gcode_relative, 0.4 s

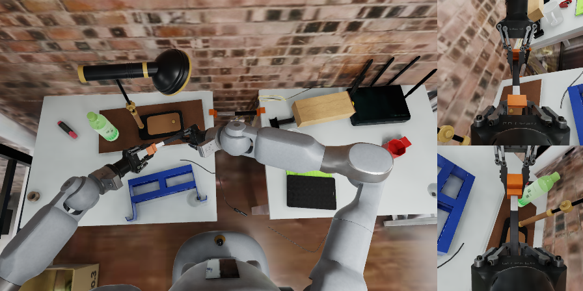R 520 140 197, 31 68 -66, 74 26 62, 16. L 474 232 215, 63 -57 -52, -75 -26 -61, 30. Camera 168 5 1148, 31 -1 -95, -4 -100 0

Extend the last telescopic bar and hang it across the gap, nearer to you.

T1 G91 G1 X14.4 Y-27.9 Z-5.5 A0.0 B0.0 C0.0 S0.0
T2 G91 G1 X-1.1 Y0.0 Z-0.2 A0.0 B0.0 C0.0 S0.0
